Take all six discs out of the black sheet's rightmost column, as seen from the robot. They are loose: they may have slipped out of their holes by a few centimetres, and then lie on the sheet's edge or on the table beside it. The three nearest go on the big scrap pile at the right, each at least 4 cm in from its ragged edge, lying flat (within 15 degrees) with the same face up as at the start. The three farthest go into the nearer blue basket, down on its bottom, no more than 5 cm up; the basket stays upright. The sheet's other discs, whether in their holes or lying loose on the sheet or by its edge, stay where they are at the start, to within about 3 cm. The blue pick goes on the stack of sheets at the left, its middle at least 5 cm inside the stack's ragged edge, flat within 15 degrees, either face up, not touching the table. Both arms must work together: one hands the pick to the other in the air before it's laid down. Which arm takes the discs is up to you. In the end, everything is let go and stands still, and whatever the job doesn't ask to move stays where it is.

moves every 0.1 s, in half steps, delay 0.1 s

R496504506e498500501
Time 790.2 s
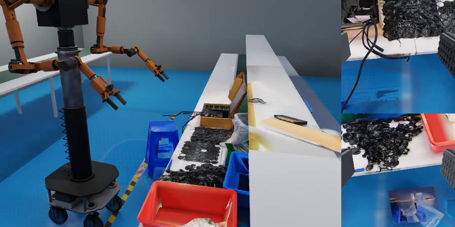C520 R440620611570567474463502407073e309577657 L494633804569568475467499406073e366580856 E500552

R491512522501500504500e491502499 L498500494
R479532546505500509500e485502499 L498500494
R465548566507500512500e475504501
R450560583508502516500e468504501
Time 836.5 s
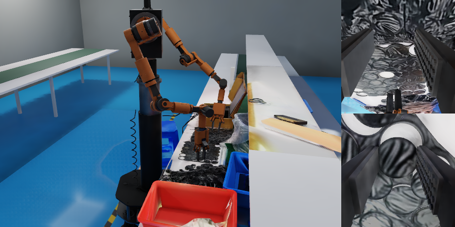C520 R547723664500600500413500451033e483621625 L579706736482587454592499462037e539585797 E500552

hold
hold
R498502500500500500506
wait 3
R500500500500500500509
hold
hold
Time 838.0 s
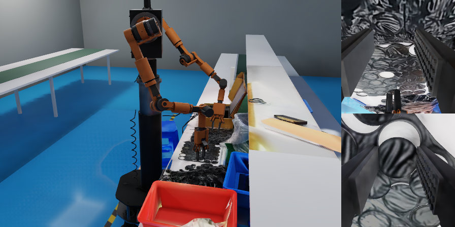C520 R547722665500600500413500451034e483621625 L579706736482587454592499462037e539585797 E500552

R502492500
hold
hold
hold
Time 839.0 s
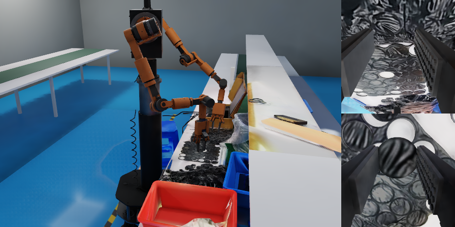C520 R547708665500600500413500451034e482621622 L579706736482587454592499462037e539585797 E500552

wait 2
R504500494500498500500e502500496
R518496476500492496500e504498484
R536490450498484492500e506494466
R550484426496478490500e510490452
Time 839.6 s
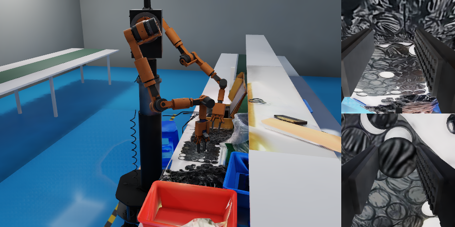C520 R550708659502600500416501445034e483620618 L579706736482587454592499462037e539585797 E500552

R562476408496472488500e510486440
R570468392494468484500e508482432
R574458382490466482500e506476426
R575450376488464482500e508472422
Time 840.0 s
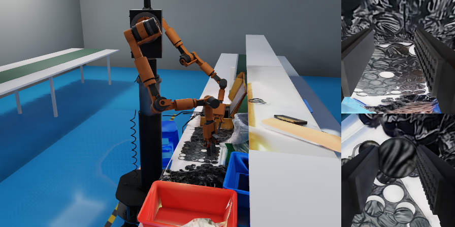C520 R564701637514599497433507426034e484616605 L579706736482587454592499462037e539585797 E500552

R577440376486462482500e506468424
R569438382484464484500e504468428
R560436390484466484500e500466434
R552438404486470486500e498468442
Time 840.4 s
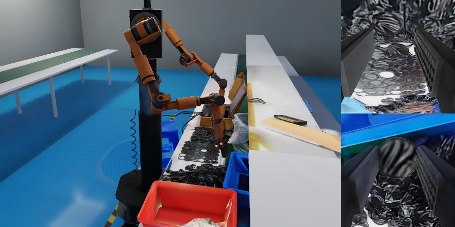C520 R579688612528596493458505409034e485610590 L579706736482587454592499462037e539585797 E500552

R542446418486476488500e498472452
R530458440488482492500e498480466
R516474464494490496500e500488480
R506490486e500496492
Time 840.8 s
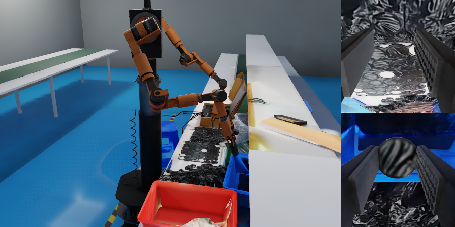C520 R586679600535593490472500404034e485605582 L579706736482587454592499462037e539585797 E500552

hold
hold
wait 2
R504506500e504504504
R518520498e510506512
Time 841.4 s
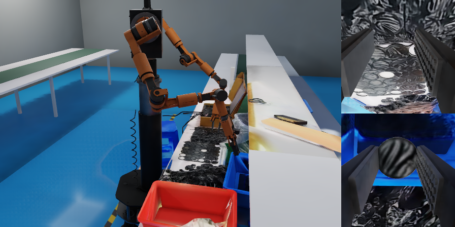C520 R587678599535593490472500404034e486605582 L579706736482587454592499462037e539585797 E500552

R532542496502502500500e520510520
R542558494504502498500e526512528
R546572494504502498500e530514534
R544582492e536514540
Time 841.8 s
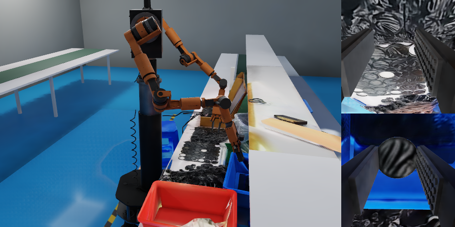C520 R595690597536593492471503404034e490607587 L579706736482587454592499462037e539585797 E500552

R540586494e538512544
R534590494e540510544
R524586494e538508544
R514576496498500500500e532506540
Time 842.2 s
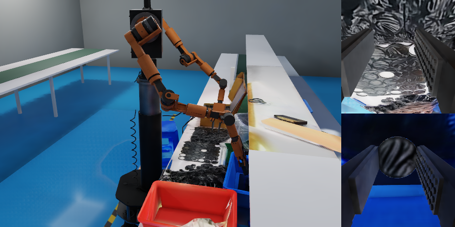C520 R602709594536593491471502404034e498609596 L579706736482587454592499462037e539585797 E500552

R506564498496498502500e528504534
R502546500e522502526
R500528500e512502516
R500510500e504502506
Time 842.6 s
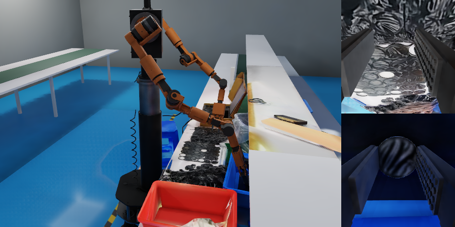C520 R602720594535593490472500404034e503609602 L579706736482587454592499462037e539585797 E500552

hold
hold
hold
hold
R500502500498500500514
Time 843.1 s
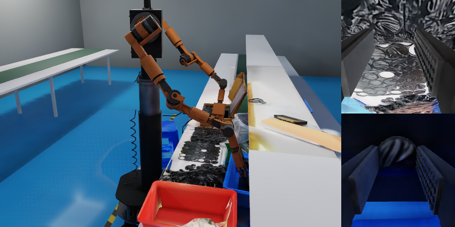C520 R602720594535593490472500404034e503609602 L579706736482587454592499462037e539585797 E500552

R500502500498500500512
R500502500500500500509
hold
hold
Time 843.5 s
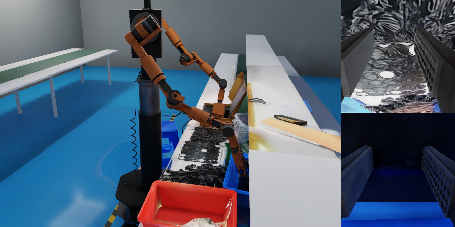C520 R602720594535593490472500404044e502609602 L579706736482587454592499462037e539585797 E500552

hold
R492478504
R482454506
R472428508
R464412508
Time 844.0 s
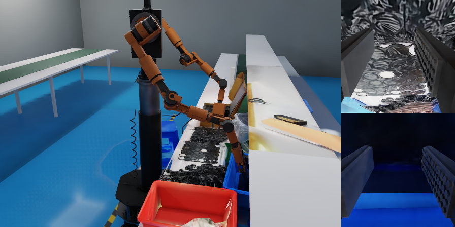C520 R600710597536593490472501404044e497610598 L579706736482587454592499462037e539585797 E500552

R460408506
R458406506
R460408506
R462408506
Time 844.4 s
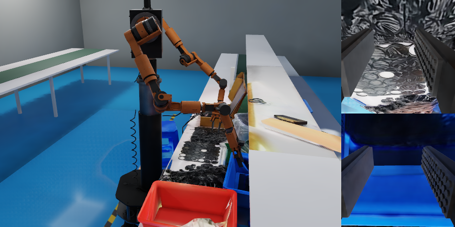C520 R592689599536593490472500404044e487608589 L579706736482587454592499462037e539585797 E500552

R460406508
R460408508
R478448504
R498488500
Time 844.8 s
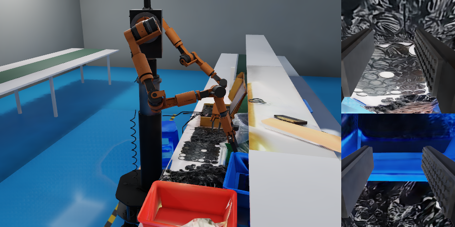C520 R585672600536593490472500404044e483606584 L579706736482587454592499462037e539585797 E500552

hold
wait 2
R498514510500496502500e504506508
R496548538500486510500e514518530
R490588576500474520500e530530560
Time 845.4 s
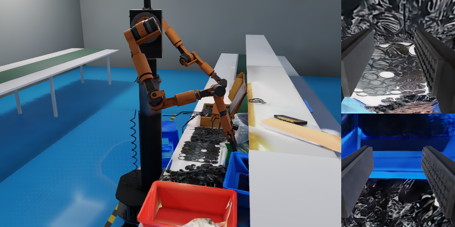C520 R584677603532594491476499403044e485608588 L579706736482587454592499462037e539585797 E500552

R480616614500462526500e540536586
R468626642500450530500e544536602
R458622658498444530500e546532612
R450608656500444528500e542524612
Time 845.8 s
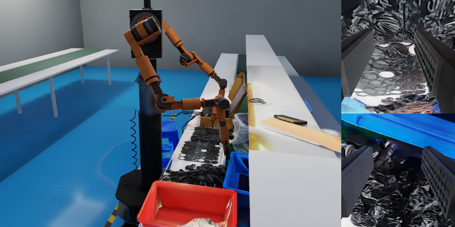C520 R577703630513599498513496401044e492614606 L579706736481587454592499462037e539585797 E500552

R446586644500446524500e534516602
R454562614500458518500e526508582
R474534568500474510500e516504550
R490510528500492504500e506502520
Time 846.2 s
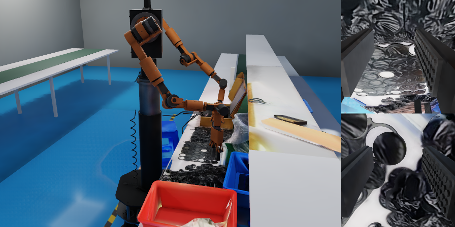C520 R567716655499600501545501411044e498617622 L579706736482587454592499462037e539585797 E500552

R498502506
hold
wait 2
R502508498
R502514498
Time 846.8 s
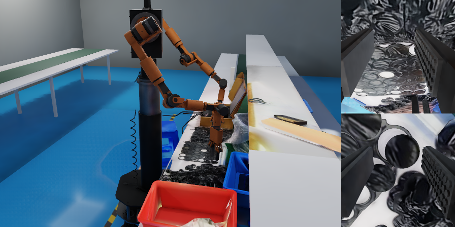C520 R567717655499600500544501410044e499617624 L579706736482587454592499462037e539585797 E500552

R500514500
R500512500
R502512500
R502510502
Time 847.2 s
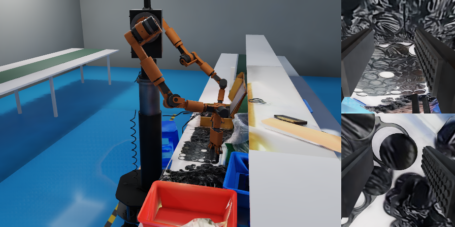C520 R567720654499600500544500410044e499616625 L579706736482587454592499462037e539585797 E500552

R502510502
R500508500
hold
hold
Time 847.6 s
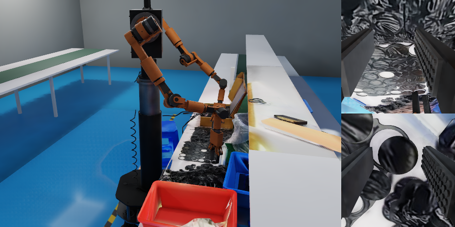C520 R568721654499600500544500410044e500616625 L579706736482587454592499462037e539585797 E500552

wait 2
R500506498
R498510496
R498508496
R498508498
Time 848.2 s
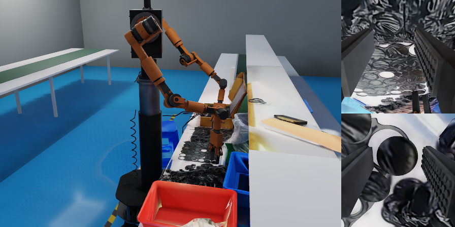C520 R568722654499600500544501410044e500616626 L579706736482587454592499462037e539585797 E500552

R500508500
R500506500500498500486
R500502500502498500486
R500500500502500500490
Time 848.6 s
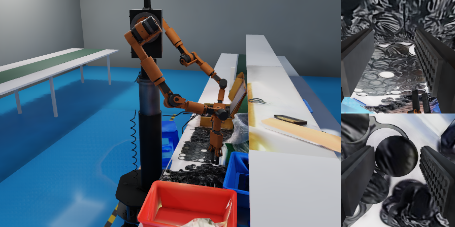C520 R568723654500600500545500411034e500616626 L579706736481587454592499462037e539585797 E500552

hold
hold
hold
R500502500500500500507
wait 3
R500498500
R500494500
R500486500
R500480498
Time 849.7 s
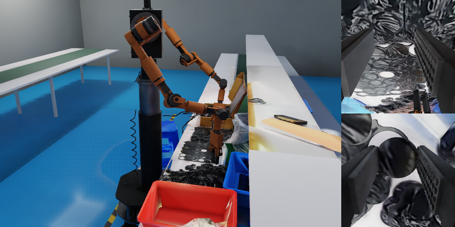C520 R568721654500600501546501411034e499616625 L579706736481587454592499462037e539585797 E500552

R500442498
R500402500
R498440498
R500486498
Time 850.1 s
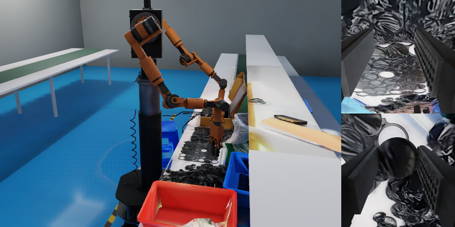C520 R568707654500600501545501411034e498616622 L579706736481587454592499462037e539585797 E500552

hold
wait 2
R506500482500506498500e496500488
R518496432500522492500e486496452
R532484368500540484500e470490406
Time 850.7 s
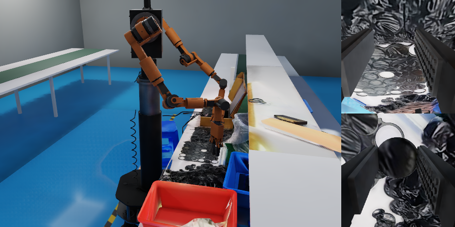C520 R569707649502600501538500408034e496615615 L579706736482587454592499462037e539585797 E500552

R539466320500550478500e457478374
R541444286500556472500e445462354
R535420282500556470500e437446354
R523404290500552470500e435434362
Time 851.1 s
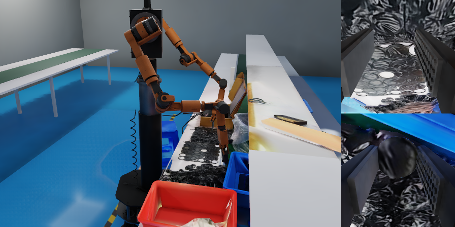C520 R578696607521598497497498400034e487608590 L579706736482587454592499462037e539585797 E500552

R517400320500544472500e439430382
R507416364498532480500e452440414
R502446420498518488500e470462450
R500480470500504496500e488484480
